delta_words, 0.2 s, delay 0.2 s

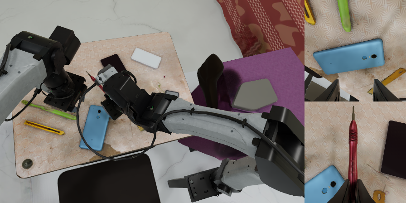R -50 616 262, -49 71 50, 71 -1 70, 8. L -140 612 223, 17 98 -10, 38 3 93, 37. Camera 728, 13 92 37, 99 -14 0

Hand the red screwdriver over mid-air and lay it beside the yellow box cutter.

R left 7 down 14 near 73 ccw 24 tipright 1 close 8 L right 7 up 19 near 5 ccw 2 open 1
